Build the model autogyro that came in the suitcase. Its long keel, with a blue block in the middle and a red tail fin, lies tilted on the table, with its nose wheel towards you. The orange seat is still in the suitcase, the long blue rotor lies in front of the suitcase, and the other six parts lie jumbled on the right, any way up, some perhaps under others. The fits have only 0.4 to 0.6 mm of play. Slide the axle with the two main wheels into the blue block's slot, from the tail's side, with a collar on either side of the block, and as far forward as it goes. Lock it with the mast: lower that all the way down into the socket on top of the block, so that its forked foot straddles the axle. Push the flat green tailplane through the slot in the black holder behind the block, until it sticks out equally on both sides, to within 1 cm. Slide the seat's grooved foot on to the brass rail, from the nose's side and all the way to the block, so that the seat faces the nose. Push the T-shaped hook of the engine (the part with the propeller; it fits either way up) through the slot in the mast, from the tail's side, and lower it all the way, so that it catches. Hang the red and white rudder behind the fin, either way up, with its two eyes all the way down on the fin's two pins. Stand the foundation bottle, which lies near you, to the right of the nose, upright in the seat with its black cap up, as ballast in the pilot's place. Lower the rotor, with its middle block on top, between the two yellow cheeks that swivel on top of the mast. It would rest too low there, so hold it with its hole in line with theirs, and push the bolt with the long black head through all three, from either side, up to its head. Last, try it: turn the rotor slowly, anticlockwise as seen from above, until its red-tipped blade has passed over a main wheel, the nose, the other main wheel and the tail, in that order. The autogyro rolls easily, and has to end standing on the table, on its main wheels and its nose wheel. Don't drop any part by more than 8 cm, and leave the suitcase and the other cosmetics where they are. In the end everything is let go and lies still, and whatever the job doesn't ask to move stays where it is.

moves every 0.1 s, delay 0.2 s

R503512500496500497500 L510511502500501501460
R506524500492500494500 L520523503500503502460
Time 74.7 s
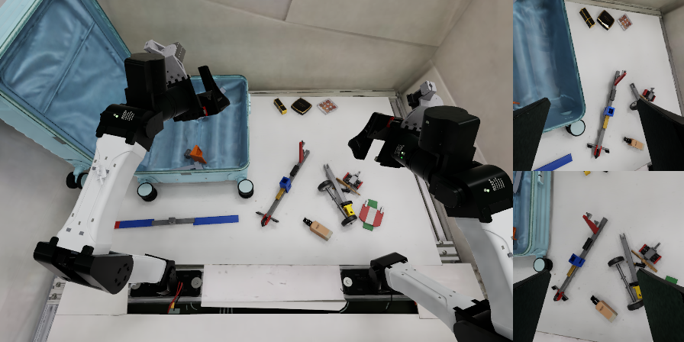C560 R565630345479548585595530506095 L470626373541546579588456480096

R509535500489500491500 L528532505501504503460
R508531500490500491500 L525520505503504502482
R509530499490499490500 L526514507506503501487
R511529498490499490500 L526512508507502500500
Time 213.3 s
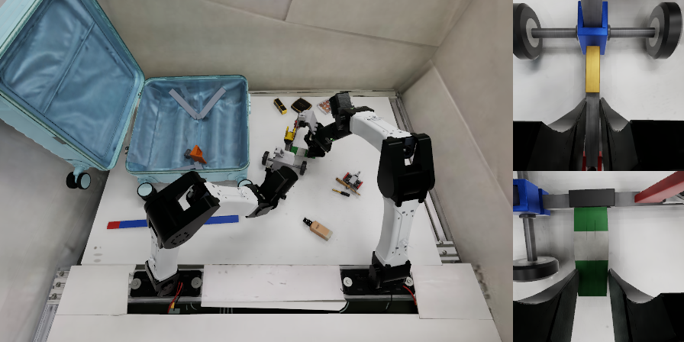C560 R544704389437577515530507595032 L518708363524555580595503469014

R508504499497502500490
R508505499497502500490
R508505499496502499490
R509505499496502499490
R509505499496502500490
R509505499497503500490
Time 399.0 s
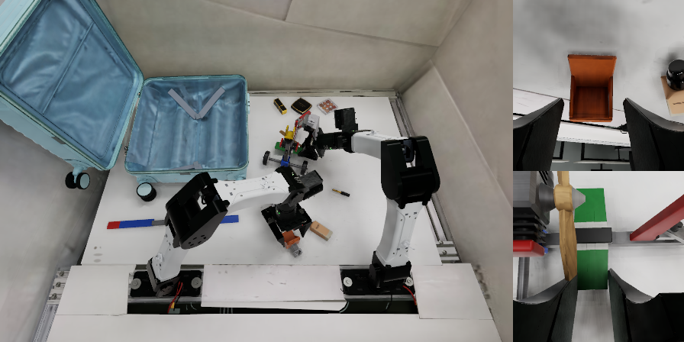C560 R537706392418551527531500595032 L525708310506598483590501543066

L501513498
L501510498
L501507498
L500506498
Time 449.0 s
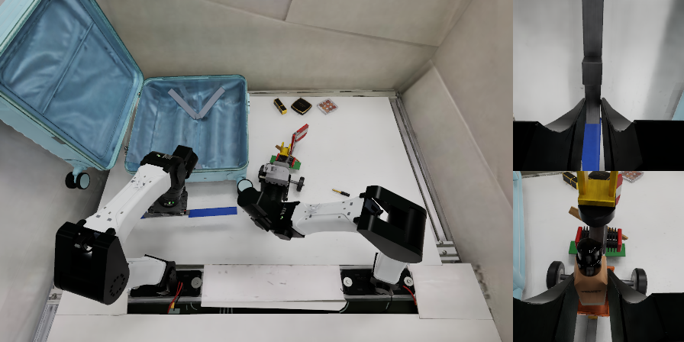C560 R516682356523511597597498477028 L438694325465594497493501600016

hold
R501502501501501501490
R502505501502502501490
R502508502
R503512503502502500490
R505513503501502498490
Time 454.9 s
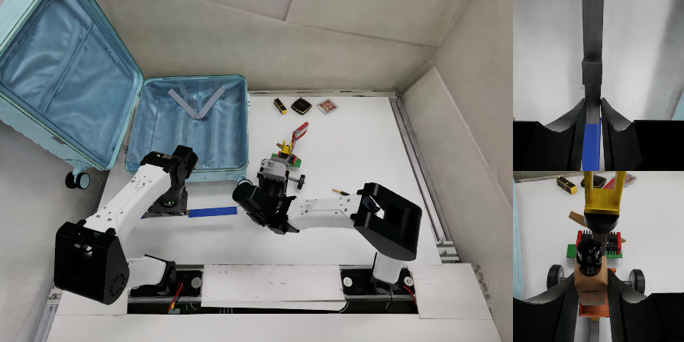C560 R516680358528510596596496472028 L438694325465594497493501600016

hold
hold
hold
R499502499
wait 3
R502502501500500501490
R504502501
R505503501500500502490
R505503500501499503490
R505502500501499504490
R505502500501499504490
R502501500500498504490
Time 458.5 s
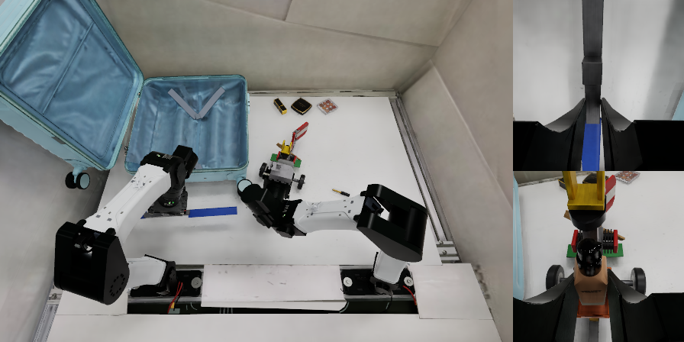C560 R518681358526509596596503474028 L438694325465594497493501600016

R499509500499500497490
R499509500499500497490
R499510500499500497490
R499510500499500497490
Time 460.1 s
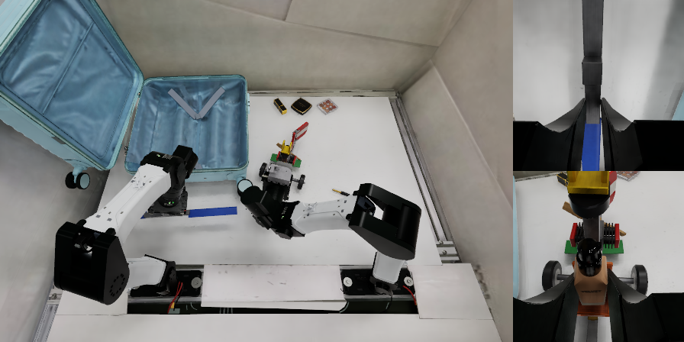C560 R518685358526509596597500474028 L438694325465594497493501600016

R501504502
R501505502
R501505502
R501505502
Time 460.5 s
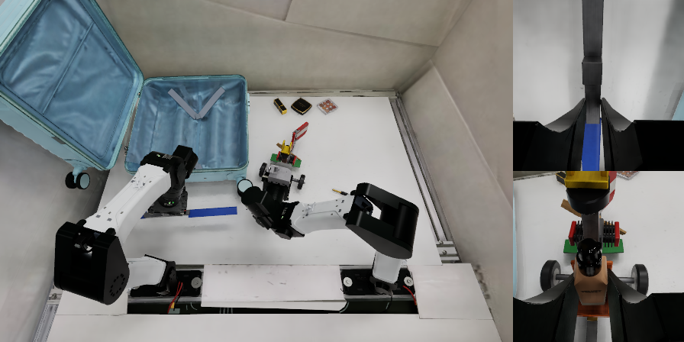C560 R518686358526509596596500474028 L438694325465594497493501600016

R501506502
R501506501
R501506501
R501506501
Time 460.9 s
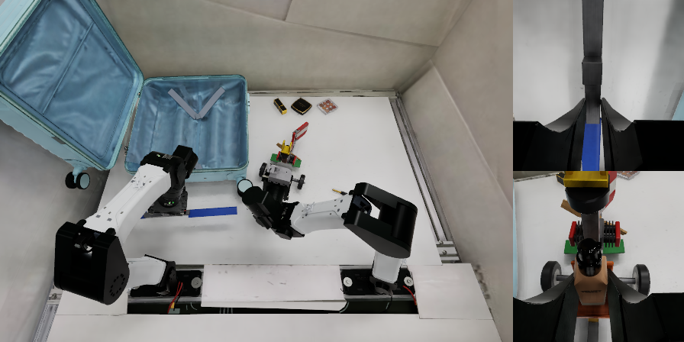C560 R518686359526509596596502473028 L438694325465594497493501600016

R501506501
R501506501
R501506500
R501506500
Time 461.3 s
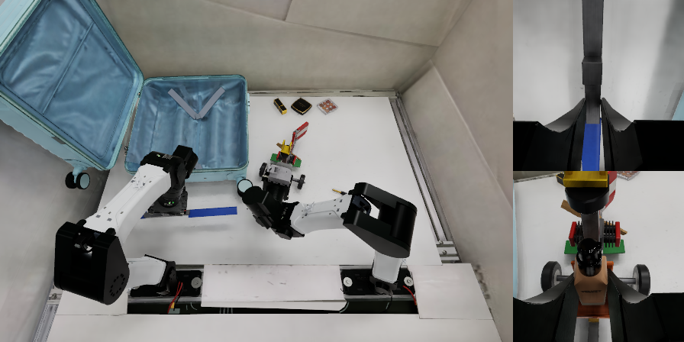C560 R518686359527509596596502473028 L438694325465594497493501600016

R501506499
R501506499
R500506499
R500506499
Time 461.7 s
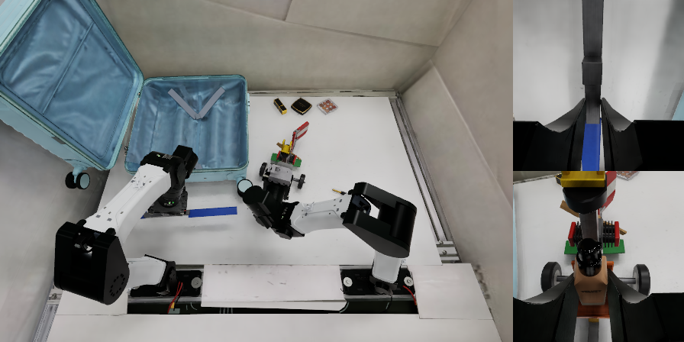C560 R518686359527508596596503473028 L438694325465594497493501600016

R500506499
R501505499
R501505499
R501505499
R501505499
R500503500499500499527
R500502501500500499527
R500502501500500499526
R499492501502501502500
R497482502504502505500
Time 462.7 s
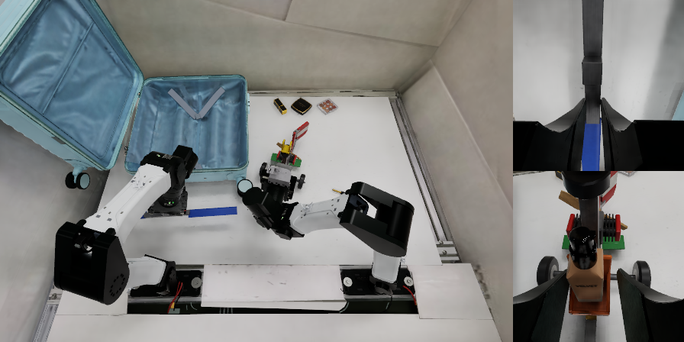C560 R519691359526511596597497474054 L438694325465594497493501600016

R497481502505502505500
R494480497505500505500
R492479492504499505500
R491479486504497505500
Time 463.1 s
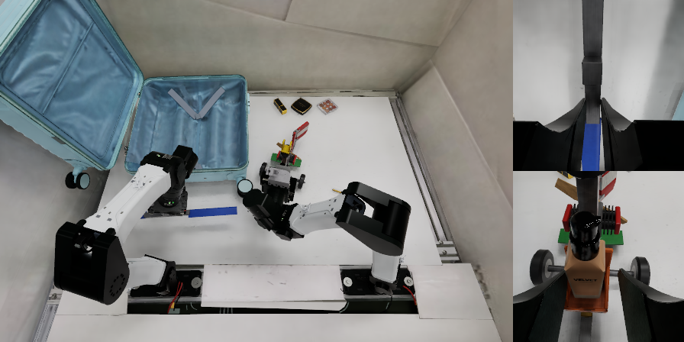C560 R519692359525511596597497475054 L438694325465594497493501600016

R490478483504496505500
R491476484504497506500
R492473487505497507500
R493472489505498508500
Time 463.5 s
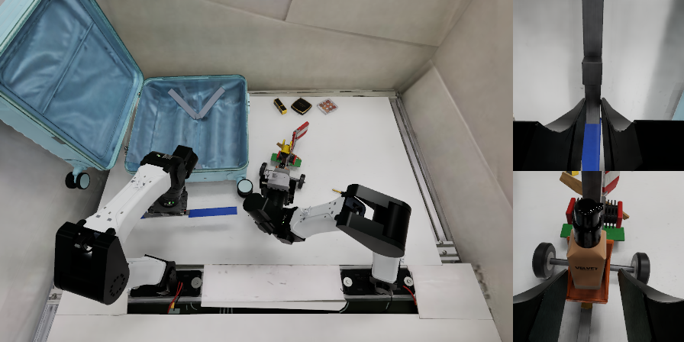C560 R517692355521511597598495479054 L438694325465594497493501600016

R494474489504498508500
R492473489504498508500
R492473489504498508500
R493475489504498507500
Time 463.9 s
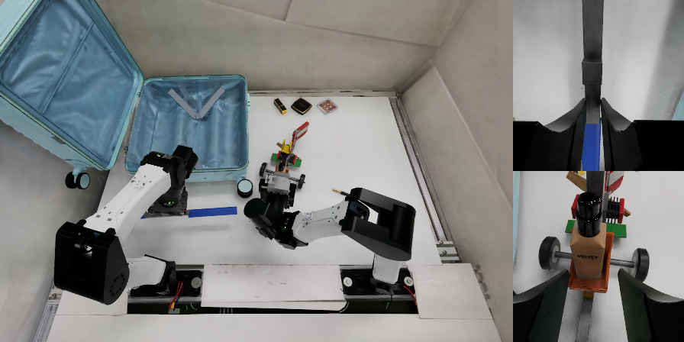C560 R516690353518510598598496482054 L438694325465594497493501600016

R494478490504499507500
R496479493504500506500
R496479495504501507500
R497479497504501507500
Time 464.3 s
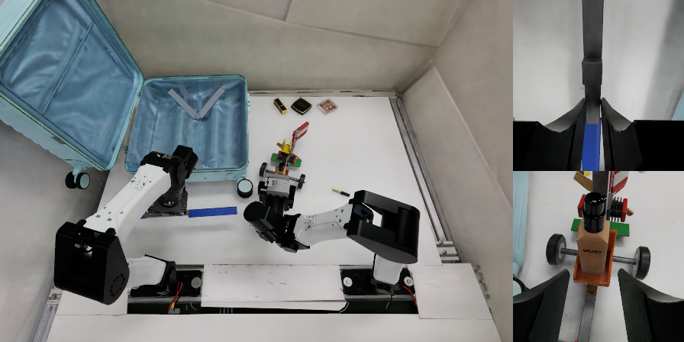C560 R515689350516510598599497485054 L438694325465594497493501600016

R497478497504501507500
R497478497504501507500
R497478497504501507500
R497480497504501507500
R499486499503502505500
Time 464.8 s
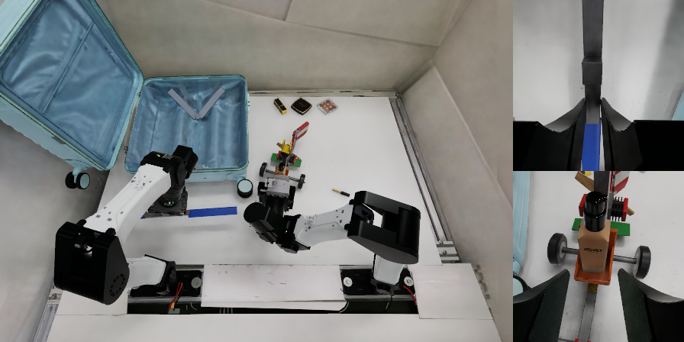C560 R515689350515510598599498485054 L438694325465594497493501600016

R500493500
R501498501
hold
hold
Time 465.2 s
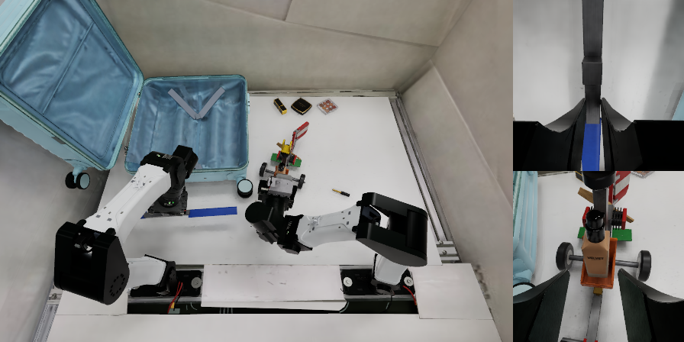C560 R515684349516508598599504484054 L438694325465594497493501600016

hold
hold
hold
hold
hold
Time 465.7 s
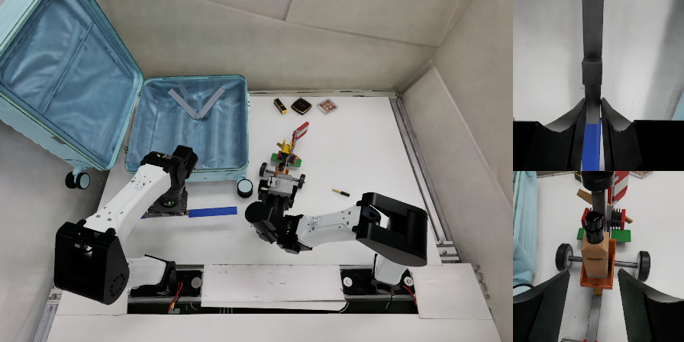C560 R515684350516508598599504483054 L438694325465594497493501600016

hold
hold
hold
hold
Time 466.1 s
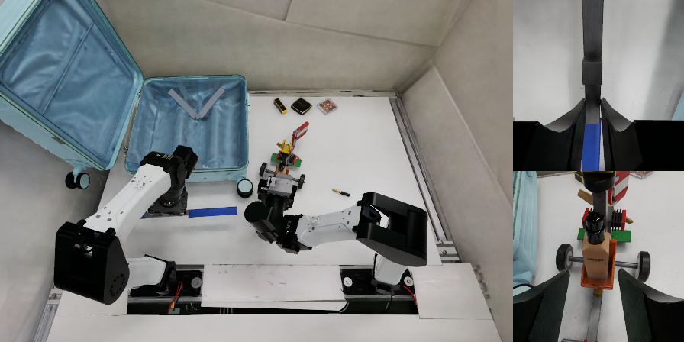C560 R515684350516508598599504483054 L438694325465594497493501600016

R505504488496494499479 L504485500506502497490
R510506475493488498479 L507471499511504494490
R512507472492487498484 L508467499513505493490
R518510469489484497500 L510459496515506491490
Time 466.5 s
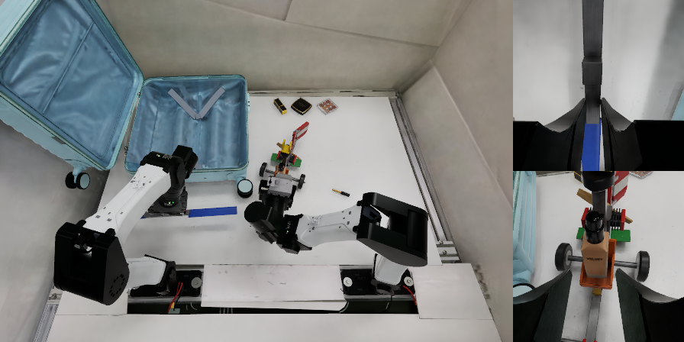C560 R515684349515509598599503485042 L438693325465594499493499600016

R522516473487483495500 L513456493515508490490
R522521477488484493500 L513463493512508491490
R526520482487483493500 L513460489513509490490
R528519486486481493500 L512460486514510490490
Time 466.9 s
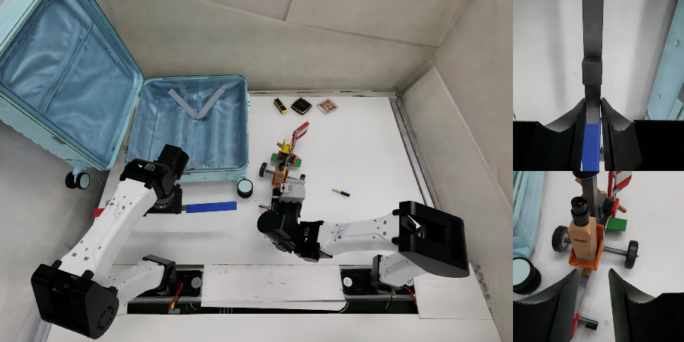C560 R522683340501517598600501499033 L439681324473594518496480598016

R526518489487483493500 L511465488512510491490
R530515494487482492500 L511462485514511491490
R530517495487480490500 L511461482515511491490
R526521495488481489500 L510468486512510492490
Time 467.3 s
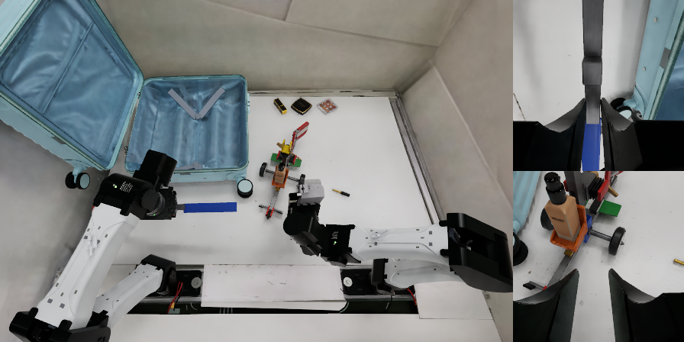C560 R530683337488527596599502512033 L440671320480593532500467594016

R528520493488479489500 L512466487513513493490
R525521492487476488500 L512466490512515494490
R530524490486475487500 L517465498510520498490
R531523490486474488500 L521464505509523500490
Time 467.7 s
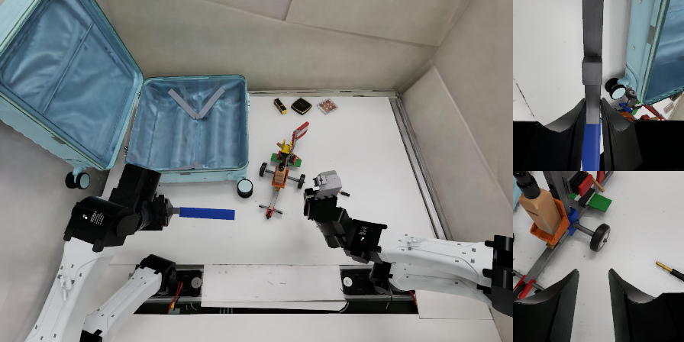C560 R540684338477536590597499525033 L441662314488588545506455589016

R523525488487472489500 L526467515506526504490
R518529487487471490500 L529471523503527506490
R512529489489470492500 L531474528502528508490
R508527491492469495500 L532475530503528508490
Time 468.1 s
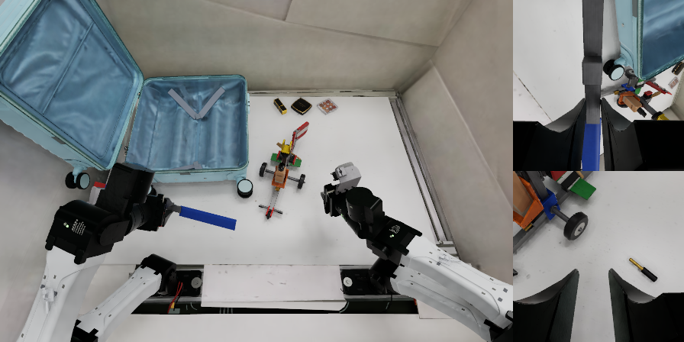C560 R554685340469545584593496536033 L445654316494586551525452584016

R506523493494468498500 L535474530505529508490
R505520495497467500500 L537474530507529507490
R505518497498465501500 L539474532508529506490
R505517498499463502500 L539475533509529506490
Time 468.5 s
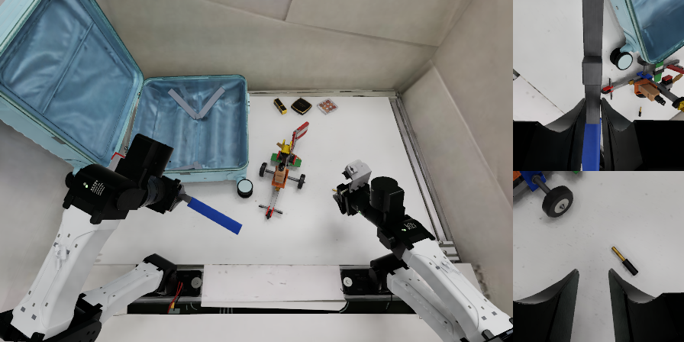C560 R562689341461552576587495549033 L451651322495588547547461579016

R506511501501462504500 L540477535509528507490
R507500506506462506500 L542478535509529507490
R508494509509463508500 L544480534509528507490
R508493508511465509500 L544482534510528507490
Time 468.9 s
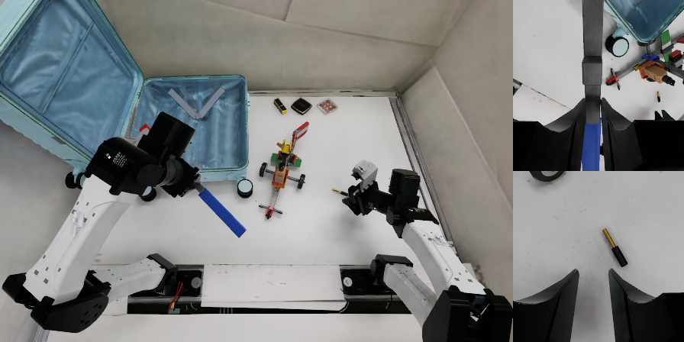C560 R572698342445560558573502568033 L462647330500588547572468561016

R506496505510468510500 L546484533510528507490
R504498501509471510500 L546485532510528507490
R503498499508474510500 L548487532511528506490
R504497499507477511500 L550489531511528506490
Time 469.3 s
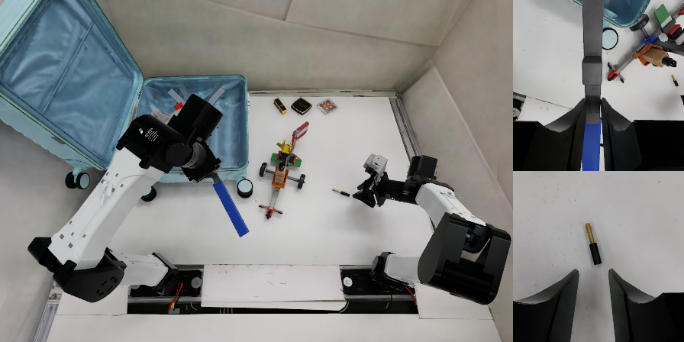C560 R580699347430557543554502584033 L473646337503588547588476540016

R498495497506483511500 L551491529511527506490
R492493494505489511500 L553492529511527506490
R486491492504494510500 L555494528511527506490
R486490495503497510500 L555496526511527506490
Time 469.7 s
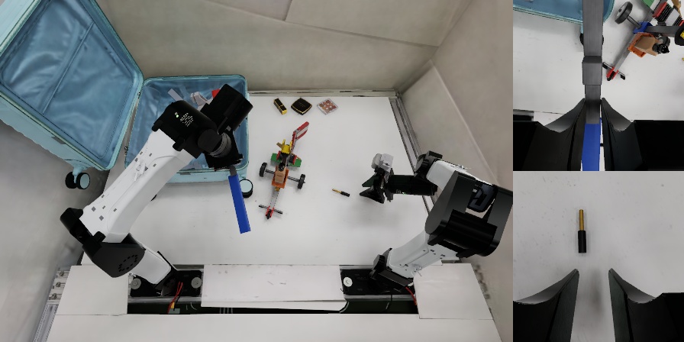C560 R585701349423555532538500592033 L485647343506588547598485516016

R488491498503499509500 L556498524512527505490
R489491499502500509500 L555499522511527504490
R491492500502501508500 L543495518510520501490
R493494500501501507500 L539493519510517500490
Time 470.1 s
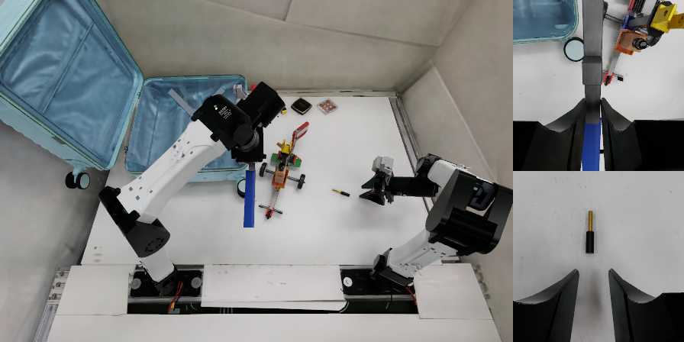C560 R584700348420552531535498594033 L498651348508588547599496490016

R495497500500501505500 L536493519510515499490
R497499499500501503500 L536493519510514498490
R498501499 L532494516509511497490
R499502499 L528493517508508496490
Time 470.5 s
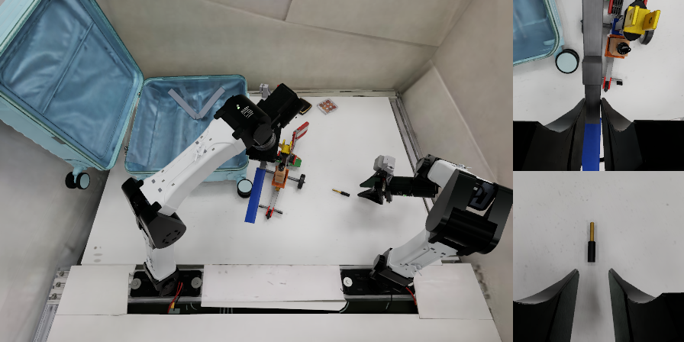C560 R582698348418548532535499594033 L505653351510587548598501478016

R500503498 L525491518507506495490
R500503499 L524489519508505494490
R501503499 L522491518507505495490
R501502500 L520493516506504495490
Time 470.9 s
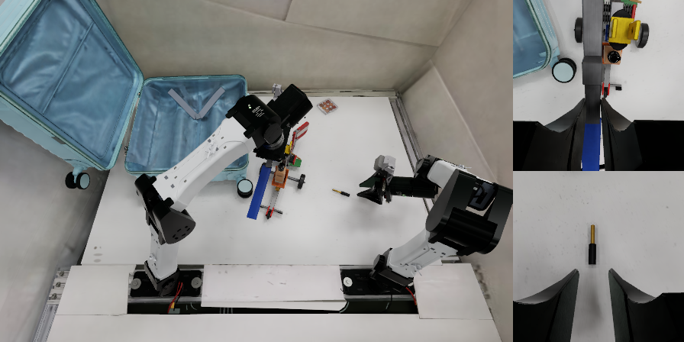C560 R581698348417546532536499593033 L510655354511587549596504471016

R502502501 L520492517506504494490
L519492517506504494490
L518491516506503494490
L518489514506503493490
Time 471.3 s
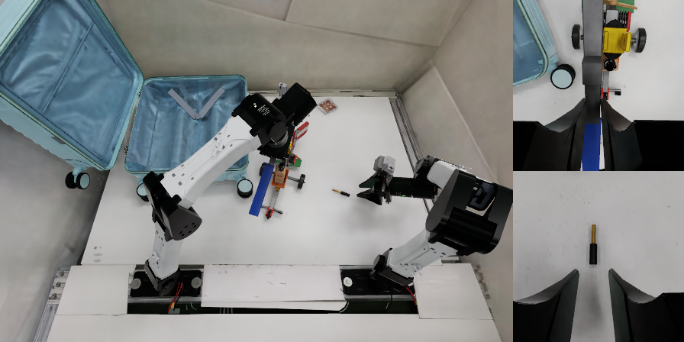C560 R581698348417546532536499593033 L511656355511587548595505469016

L517488512506503493490
L515488510506502493490
L515488510506502493490
L515488510506502493490
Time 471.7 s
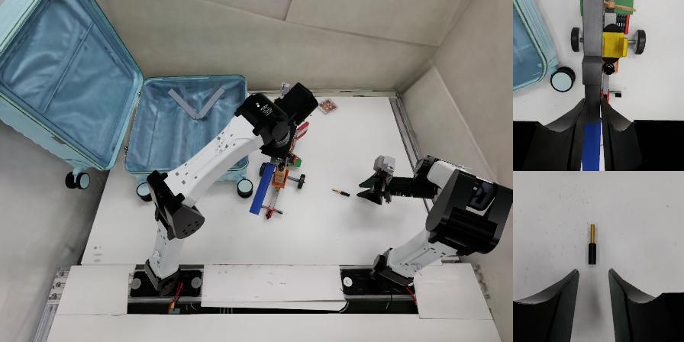C560 R581698348417546532536499593033 L512657356511587549594506467016

L514489510505502493490
L511491508504501494490
L508495505502501496490
L505500502
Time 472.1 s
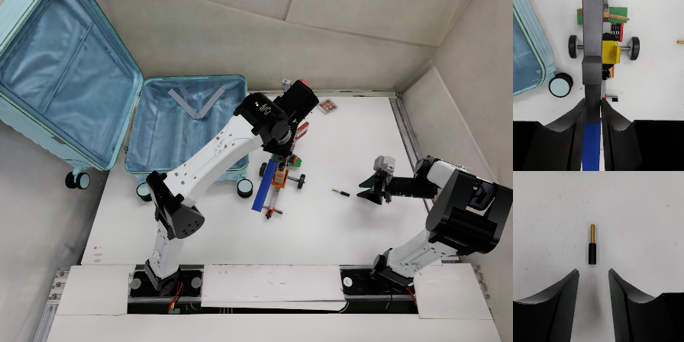C560 R581698348417546532536499593033 L515654358516584552594503467016

L503501500
L501502498
L500501498
L499501498
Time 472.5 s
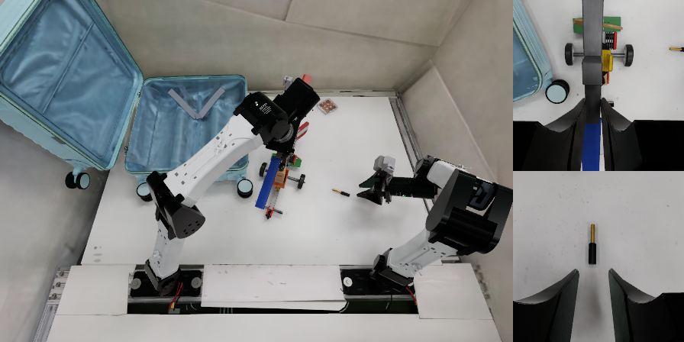C560 R582698348418547532536499593033 L516654359518583553594502466016

hold
hold
hold
hold
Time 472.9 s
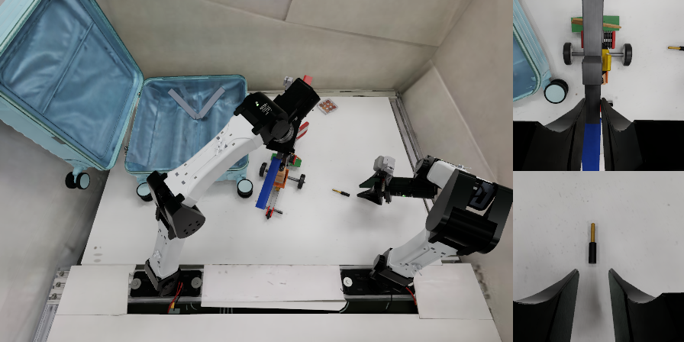C560 R582699348418547532536499593033 L516654359518583553594501466016

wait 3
R494509501499501500500 L502503499
R490517502499501499500 L504504499501500500490
R487522503 L506505499
R487521504500501498500 L505506501
R491517508 L504502501
R493514508502502499500 L504501501502499498490
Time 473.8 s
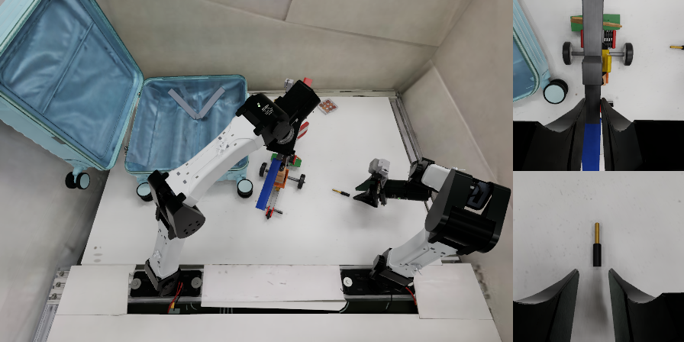C560 R579703347418548531536502593033 L517656359517584552594502466016

R494511508 L503501500
R495508506 L503499499
R495508504 L501499497
R494508503 L501499497
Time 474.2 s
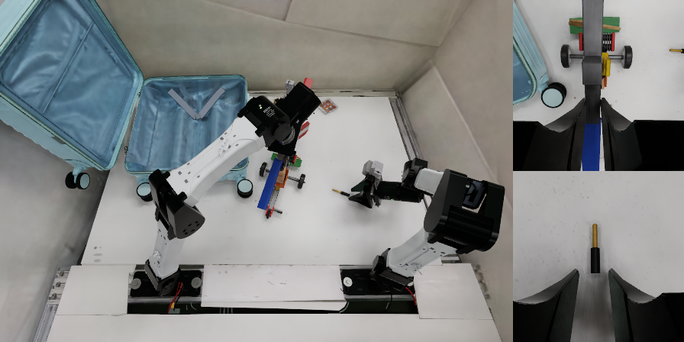C560 R577707349419549533538501592033 L518657360518583553594501466016

R493509503 L501498496
R492509502 L500498496
R494506502 L500499496
R496504502 L500499496
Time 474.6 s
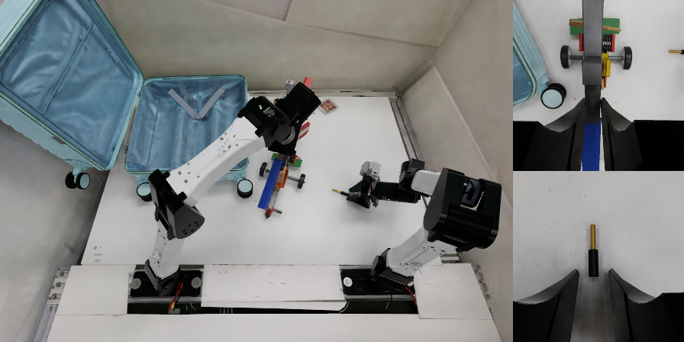C560 R576710349419549533538501592033 L518657360518583553594501466016

R497503501 L500499498
R497503500 L500498498
R496502499 L499498499
R496502499 L499498500
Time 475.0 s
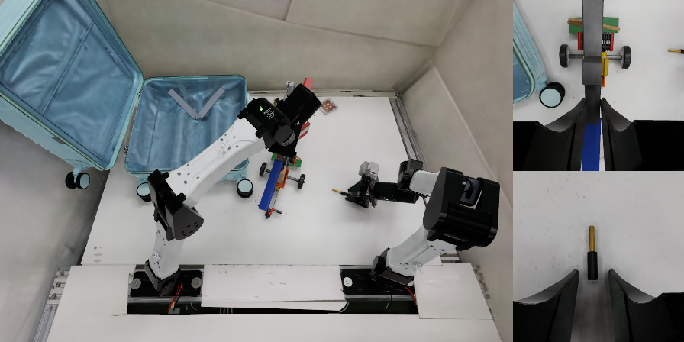C560 R576710350419548534539501592033 L518657360518583553594501466016

R497502499 L498498501
R498502498 L498498501
R498502498 L498498501
R499502497 L499498501
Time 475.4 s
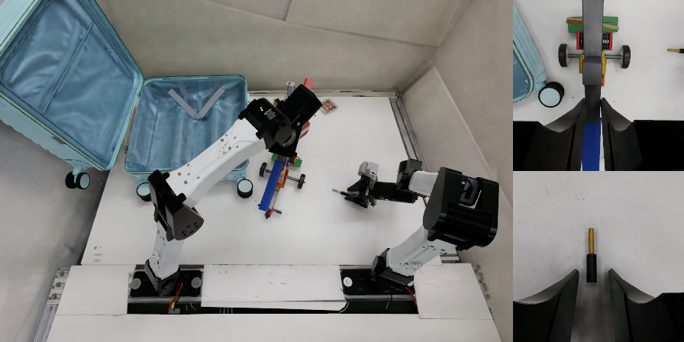C560 R575710350419548534538499592033 L518657359518583553594501466016

R499502497 L499498500
R500502498 L499498501
R500502498 L499498500
R500502498 L499498501
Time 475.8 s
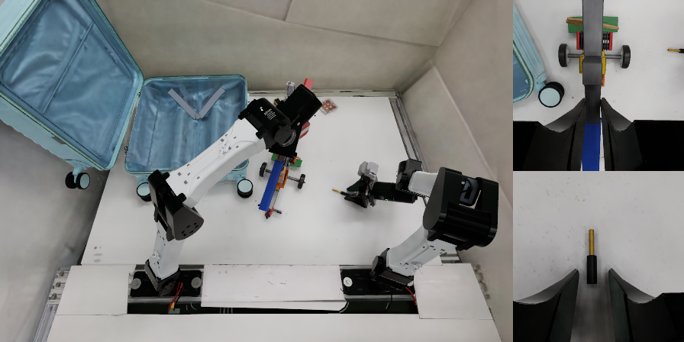C560 R575710350419547534538499592033 L518658359518583553594501466016

R500502499 L499498501
R500502499 L499498501
R500502499 L500497501
R500502499 L500497501
R500502499 L500498501
R500502499
R500502498
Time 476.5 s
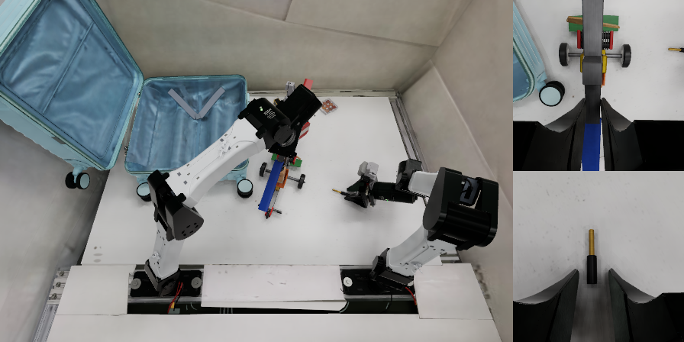C560 R575710350419547534538499592033 L518657359518583553594501466016

R500502498
R500502498499500499467 L499501502500501500490
R500502499499500499467 L497502505500502500490
R501502499499500498479 L499503503
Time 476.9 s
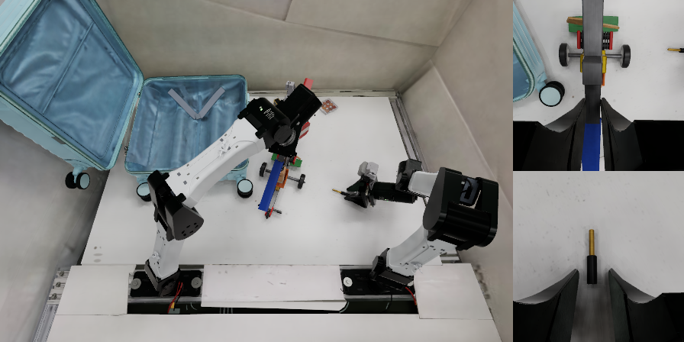C560 R575710350418547534538499592022 L518657359518583553594501466016

R501502499499500498491 L502504500500503500490
R502502499499500498491 L504505499
R501502499499500498491 L506507499
R501497499 L503507500
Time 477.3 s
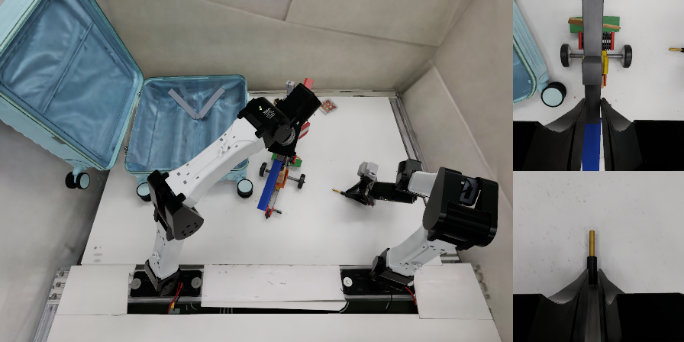C560 R575710350418547534538499593010 L518657359518583553594502465016

R501493499 L500508503
R501485499 L500508502
R502478499 L501507501
R502476500 L502505501
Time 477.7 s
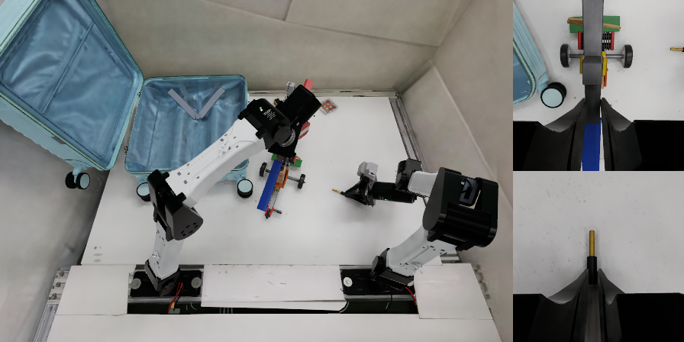C560 R574710350419548533537499593010 L518658359518583553594502465016

R502472505 L502504501
R502469510504501502491 L502504501
R502468512506501503491 L502504501
R501468512506501503491 L501504501
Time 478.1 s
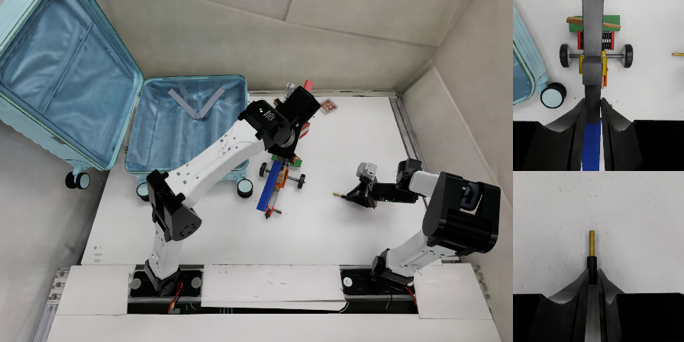C560 R575709347420552530537504593010 L518659359518583553594502465016

R501469512507501503491 L501503501
R501469512507501503491 L501502501
R501469513507500503491
R501471513507500503491
